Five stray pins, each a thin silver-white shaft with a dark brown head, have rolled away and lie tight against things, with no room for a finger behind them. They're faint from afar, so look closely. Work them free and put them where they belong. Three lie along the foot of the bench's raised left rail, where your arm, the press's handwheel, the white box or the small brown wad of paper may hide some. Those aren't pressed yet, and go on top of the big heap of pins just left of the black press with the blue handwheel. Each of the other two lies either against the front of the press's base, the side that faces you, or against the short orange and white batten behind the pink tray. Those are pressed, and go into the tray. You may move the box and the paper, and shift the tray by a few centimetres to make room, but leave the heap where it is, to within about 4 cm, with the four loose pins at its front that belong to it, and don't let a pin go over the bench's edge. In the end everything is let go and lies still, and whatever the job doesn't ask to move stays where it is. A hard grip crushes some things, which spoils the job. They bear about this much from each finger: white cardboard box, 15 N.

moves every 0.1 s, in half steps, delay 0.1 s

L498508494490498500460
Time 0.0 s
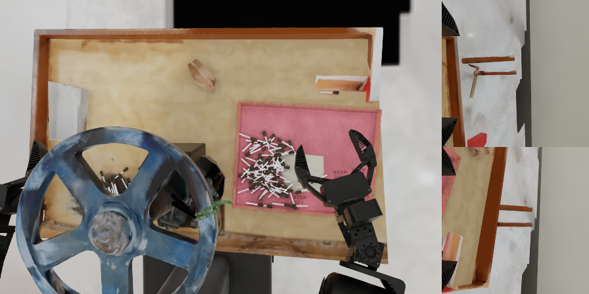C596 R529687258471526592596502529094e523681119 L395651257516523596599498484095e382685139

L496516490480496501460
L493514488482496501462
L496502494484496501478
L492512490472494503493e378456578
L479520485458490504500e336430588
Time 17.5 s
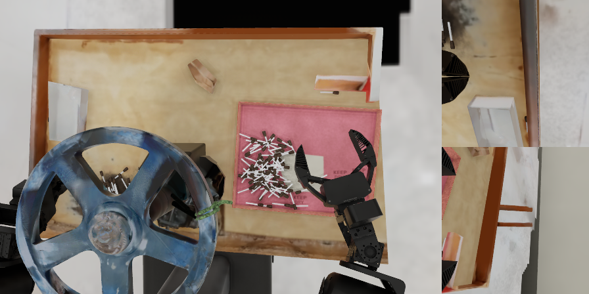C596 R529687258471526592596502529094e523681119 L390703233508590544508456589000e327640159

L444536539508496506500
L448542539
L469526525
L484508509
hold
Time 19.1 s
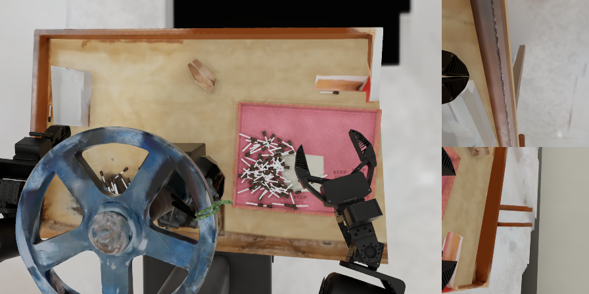C596 R529687258471526592596502529094e523681119 L383713256504587549507451587000e332646165

L513474523496500500500
L504452492492500500500e498492508
L500450490480500501500e505486522
L506460500470500501500
L511462512468498504540
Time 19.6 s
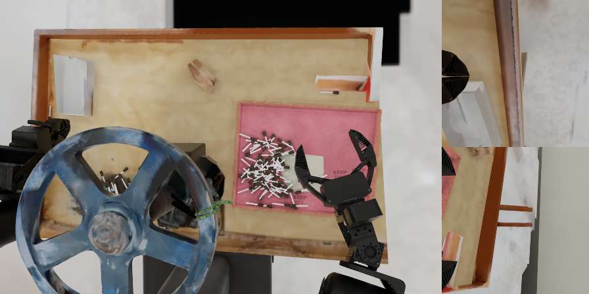C596 R529687258471526592596502529094e523681119 L386706259504593538508462592000e336645172

L515466513468498504540
L521478517472498501540
L521484519478498501527e533466559
L519492513482498503515e528462549
L511490514488498505507
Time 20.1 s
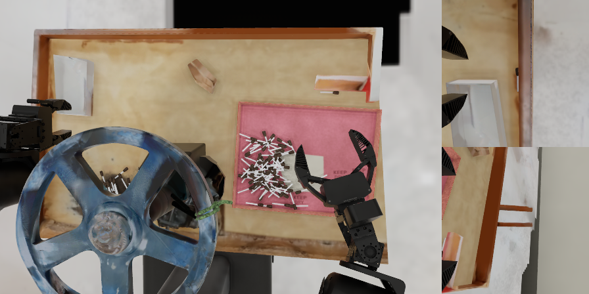C596 R529687258471526592596502529094e523681119 L391701262502599513507487599047e344640186

L512494509488500503500
L512496507488500501500
L512496507488498501500e519470529
L512496507488498501500e521468529
L506492510494498502500
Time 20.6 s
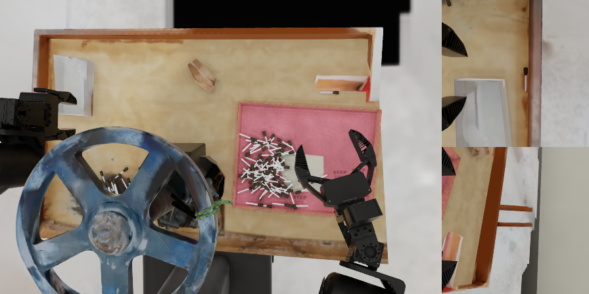C596 R529687258471526592596502529094e523681119 L394700263501600502506498600051e350635193

L502496504
hold
hold
hold
L472506501
L442512503
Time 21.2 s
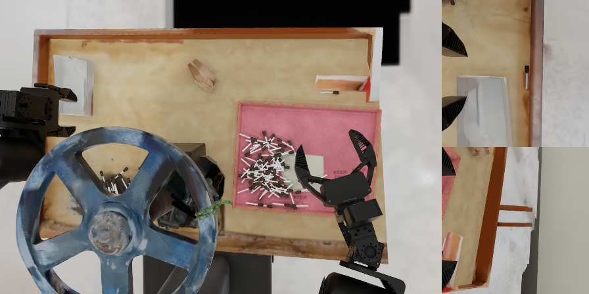C596 R529687258471526592596502529094e523681119 L394700264500600500506500600051e351633195

L446510503
L450512502
L442516505
L440514503
L462522502
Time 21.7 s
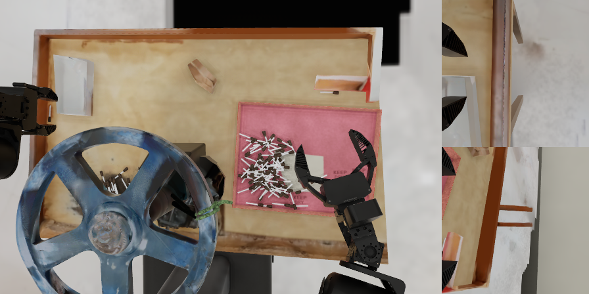C596 R529687258471526592596502529094e523681119 L380703265500600500506500600051e345633191

L474534501
L480546499
L490548498
L500540498
L500530496
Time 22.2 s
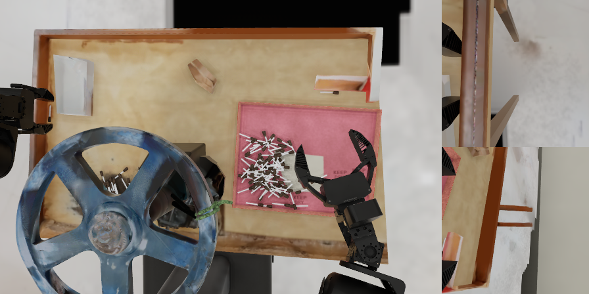C596 R529687258471526592596502529094e523681119 L375711266500600500505500600051e344635189

L498522498
L498520498
L500512498500502500493
L498504498500500500493e504514496
L498500500500500500483e504512496
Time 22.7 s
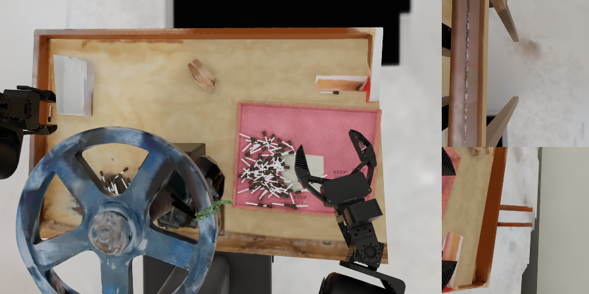C596 R529687258471526592596502529094e523681119 L375715265500600500506500600049e345637189

L500502500500500500486
L500502500500500502490
L498504498500500502495
L502492498500500500495
L506482498500500500495
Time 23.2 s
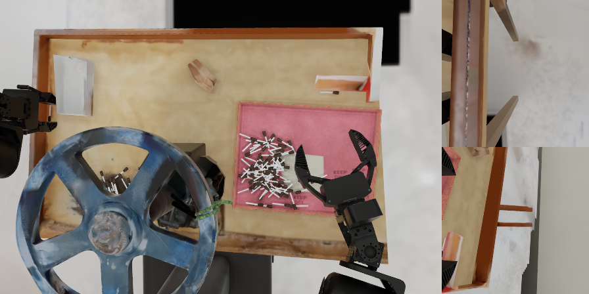C596 R529687258471526592596502529094e523681119 L375715265500600500506500600039e345638189

L506464500500500500505
L504452502
L504444504
L508442504
L508462506
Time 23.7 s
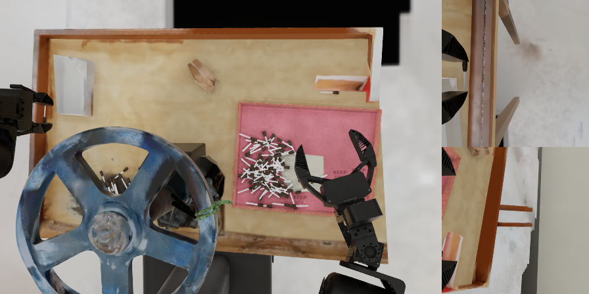C596 R529687258471526592596502529094e523681119 L376706265500600499506501600039e344635189

L502484504
L500496502
hold
hold
hold
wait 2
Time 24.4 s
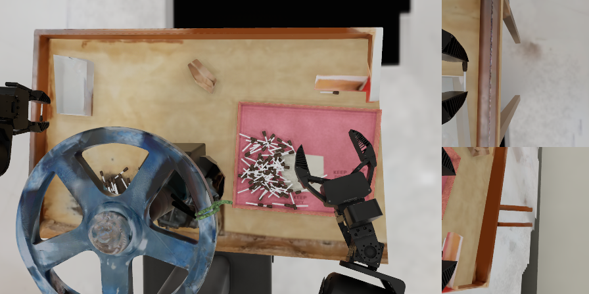C596 R529687258471526592596502529094e523681119 L377702265500600500506500600039e344634189

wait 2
L519494473
L538488448
L559486425498504498500
L566488415498504496500
L570496411500506490500
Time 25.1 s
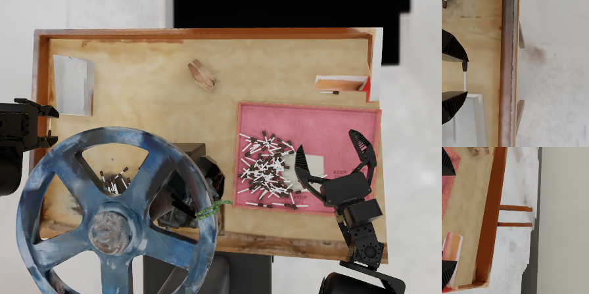C596 R529687258471526592596502529094e523681119 L384700257500600500505500600039e342634187

L568504409497508484500e479504475
L568508409497510482500e479508473
L566508411499510482500
L570510409497510480500
L568510409497510482500
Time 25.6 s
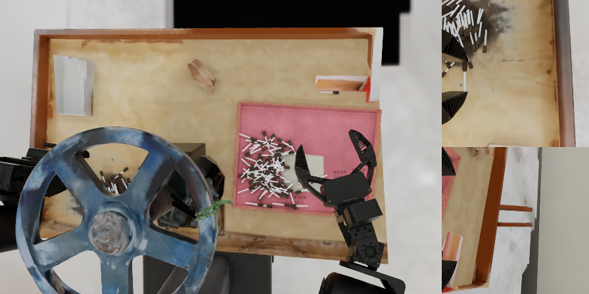C596 R529687258471526592596502529094e523681119 L403701233515599498512500599039e337638180

L558516421497508484500
L549522432497506488500e505544470
L534534448498504492500e511546473
L532546454496502494500
L517540475
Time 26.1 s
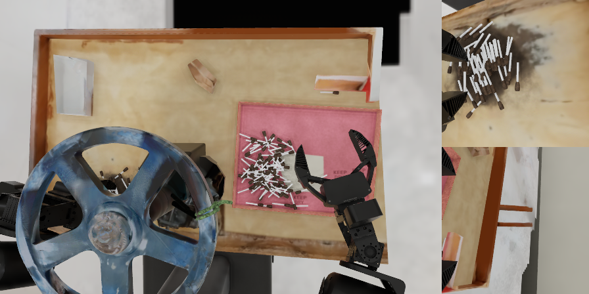C596 R529687258471526592596502529094e523681119 L415706217525597496517500598039e337646174

L509530486
L502514496500500500514
L502506496500500500514
L502502498502502500512
L502502498500502500505
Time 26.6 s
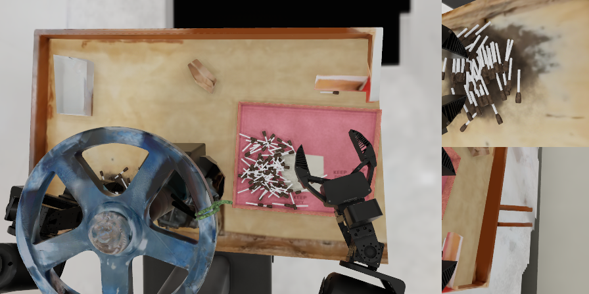C596 R529687258471526592596502529094e523681119 L417711214526597495517500598049e338649172

hold
hold
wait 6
L490474504
L482450511
L465436528
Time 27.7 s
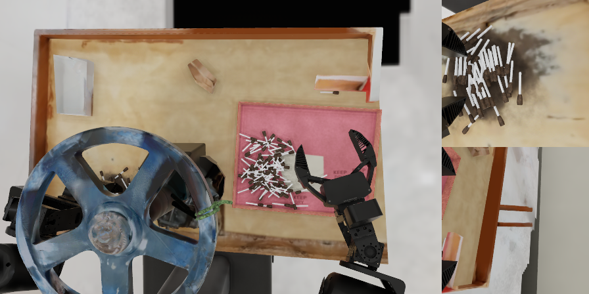C596 R529687258471526592596502529094e523681119 L416708214526596494519502598052e337647172

L453436532
L446440537
L446444539
L465468526e489490488
L487488513e500504494
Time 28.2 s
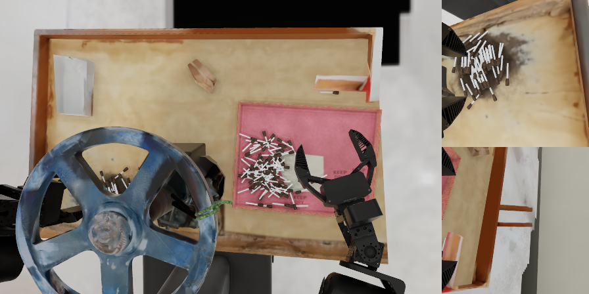C596 R529687258471526592596502529094e523681119 L405694221526597494519501598052e332639171

hold
hold
R502504500492502498460
R504508502484504497460
R504504504476506495461e551492526
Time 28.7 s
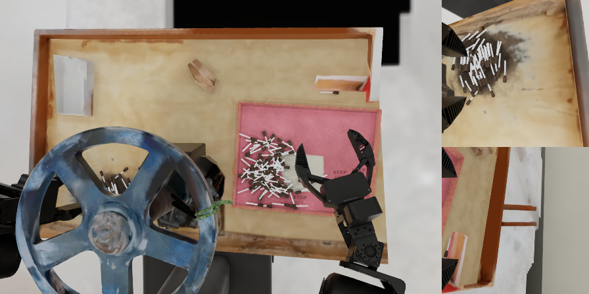C596 R529688257472531591596504528085e524681121 L404694221526597495518501598052e331640170

R504504504470506495474e560490541
R504504504468506494491
R504504506468508494500
R504504508466506494500
R504502510466506494500
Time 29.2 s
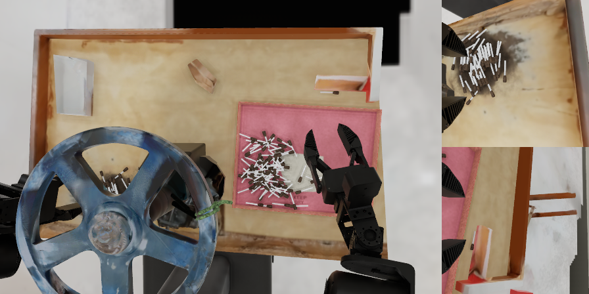C596 R531693257480558579598507519052e534679134 L404694221526597495518501598052e331640170

R508498508466508494500
R500500508480504497500
R518508497470510495500e603426557
R524508497460512494500e602410579
R526510497452514492500e589402600
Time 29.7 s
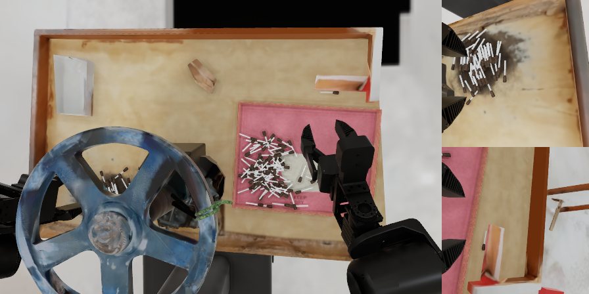C596 R530696259485574566599507515052e546671150 L404694221526597495518501598052e331640170

R530510495443516491500e583388608
R536510494439518489500e579374610
R544512494437520489500e567366607
R552516492437520487500e545374602
R550514494457516488500e525410567
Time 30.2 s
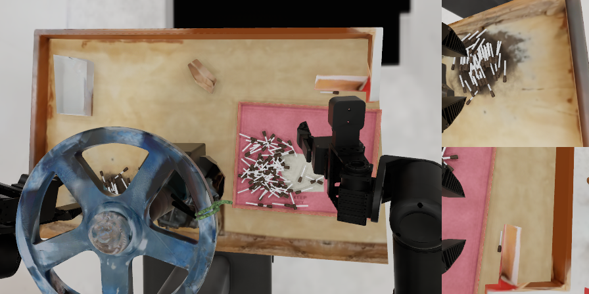C596 R530698258491592538600507506052e559654168 L404694221526597495518501598052e331640170

R532512500469510489500
R510514500470508493500
R506512504472506495500
R508508504478506495500e484454549
R506504504488504497500e497464526
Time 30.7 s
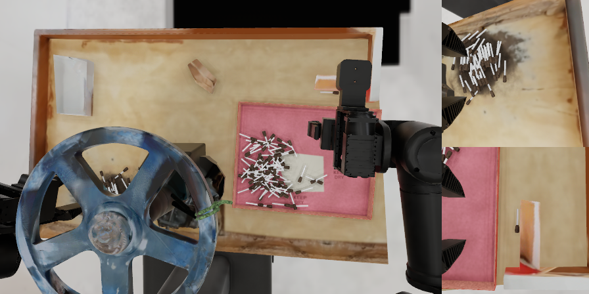C596 R536702258499599510600501496052e558639183 L404694221526597495518501598052e331640170

R508498502
hold
hold
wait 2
R501508528
R503518558
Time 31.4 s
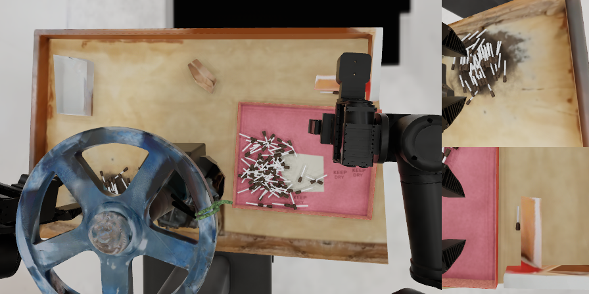C596 R537702259501600507600499495052e556635187 L404694221526597495518501598052e331640170

R496512552
R496512548498502504500e449456554
R501524554496500502500e433436563
R502530546
R503538530e448472537
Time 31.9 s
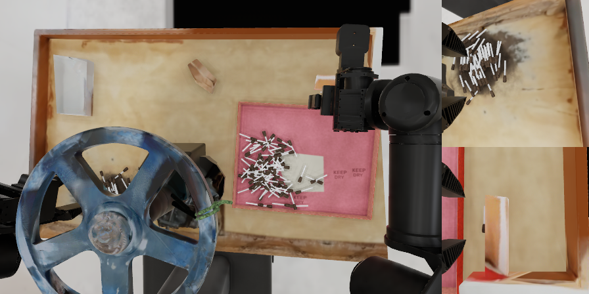C596 R537708271499600506600501495052e543628200 L404694221526597495518501598052e331640170

R505534512
R504526504
R500520504
R498518504
R500508502500500498491
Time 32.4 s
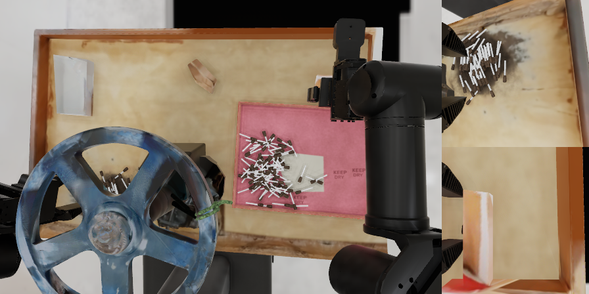C596 R537715275500600505600500495052e536625205 L404694221526597495518501598052e331640170

R498500500500500498491
R498500500500500500482
R498500500500500502486
R500502500500500500490
R502502500500500500494
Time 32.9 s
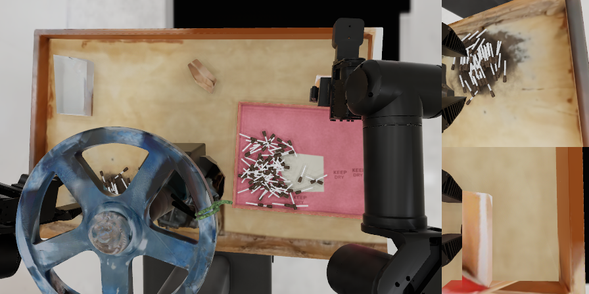C596 R537715275500600505600500495039e535625205 L404694221526597495518501598052e331640170

R502488494500500500494
R501472488500500498494
R497450484500500502504e547488480
R493438482e549482478
R512460489
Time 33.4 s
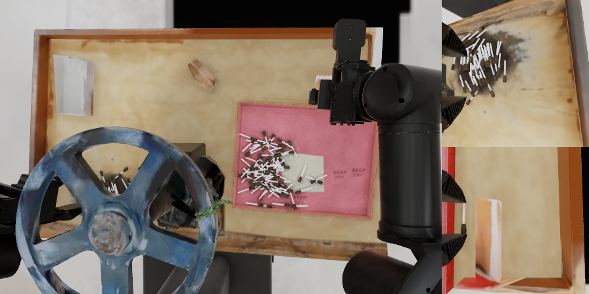C596 R536708272499600505600501495039e541625203 L404694221526597495518501598052e331640170

R504488496
R496500498
hold
hold
hold
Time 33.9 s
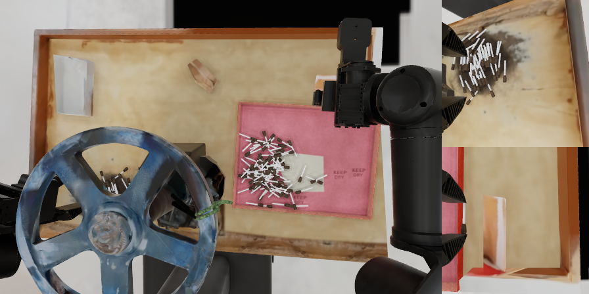C596 R537704272500600505600500495039e545624200 L404694221526597495518501598052e331640170

R496500466
R493500436
R498514420
R490518422
R491534438
R494546454
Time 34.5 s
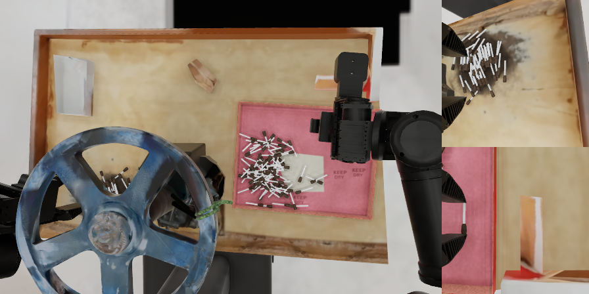C596 R536707257500600505600500495039e559630187 L404694221526597495518501598052e331640170

R495538474
R499526486
R498510498500500500514
R500504498500500500513e504492500
R500500500500500500511e504490500
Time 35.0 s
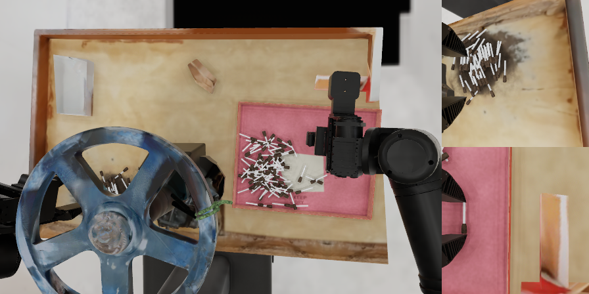C596 R535714252500600505600500495043e562633182 L404694221526597495518501598052e331640170

R502498502500500498505
hold
hold
hold
hold
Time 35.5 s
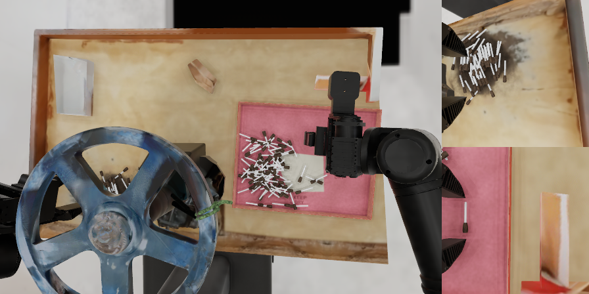C596 R535714252501600505600499495051e563632182 L404694221526597495518501598052e331640170

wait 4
R494476490
R487450483502502500500
R476452459504506502460
R465468436504508504460
R454486410502510506460
R447490402502512508474
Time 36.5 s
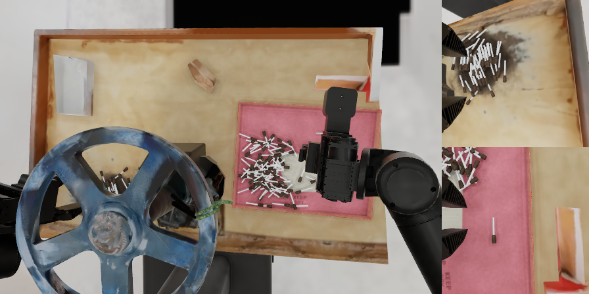C596 R530705245499600507600502490026e569629175 L404694221526597495518501598052e331640170

R445492396502512508487
R443492397502512508500
R439494397502514508500
R435494399502514508500
R429498401500512508500
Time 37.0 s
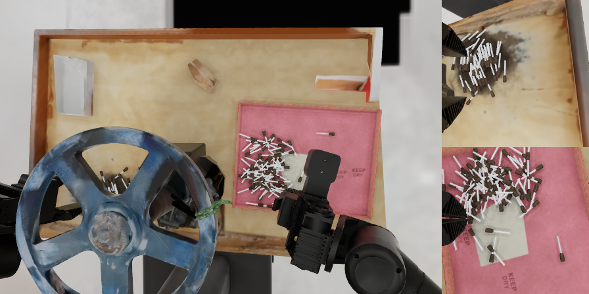C596 R514702219492599512596511475000e578622157 L404694221526597495518501598052e331640170

R423500406498512510500
R418504412498514510500
R414506418496514510500
R404508422495514512500
R401510429495514512500
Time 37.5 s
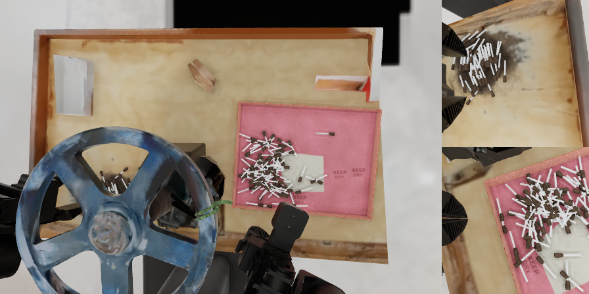C596 R497702201486598513591518463000e579624153 L404694221526597495518501598052e331640170

R397512429493514514500
R397512431493514514500
R411510438493512512500
R423510444492510510500
R460508468496504506500
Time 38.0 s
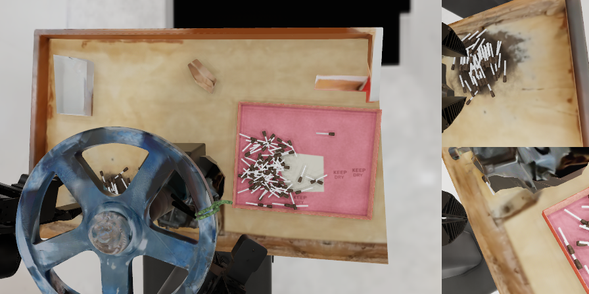C596 R471705185477596513582526449000e566649159 L404694221526597495518501598052e331640170

R487506483
Re500504492
hold
hold
hold
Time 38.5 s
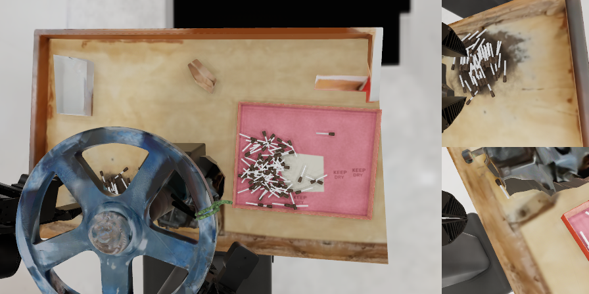C596 R467705182475596512581527448000e563655158 L404694221526597495518501598052e331640170

hold
R496502510502492500500
R491504520504482502500
R488506535506474504500
R488508541508468506500
R488508545510466506500
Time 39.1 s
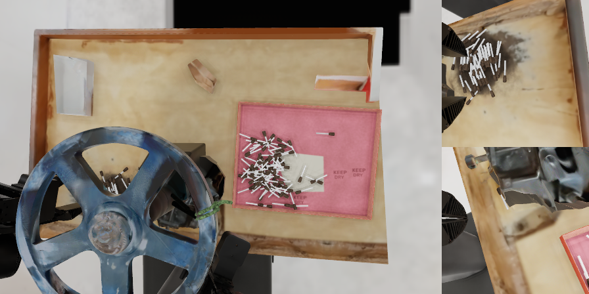C596 R465707185471595509587530462000e564651161 L404694221526597495518501598052e331640170

R488508545510468504500
R486508543508468504500
R486508539506470506500
R491504528504482504500
R491506520504492502500
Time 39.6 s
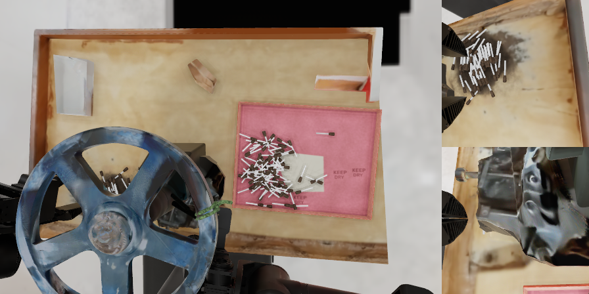C596 R461709194465593506593536490000e565646168 L404694221526597495518501598052e331640170

R485508513502492502500
R484510511502492502500
R488508509
R492510506
R492510504
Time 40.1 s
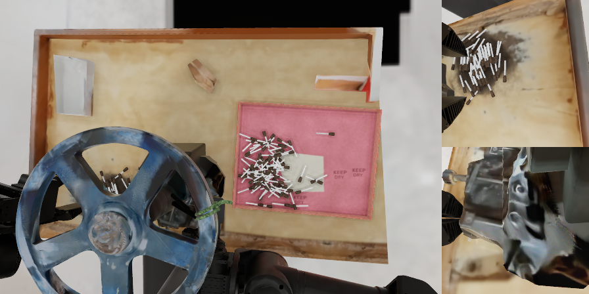C596 R459711198464593506593537495000e563647170 L404694221526597495518501598052e331640170

R492508502
R494510500
R496512500
R498508498
hold
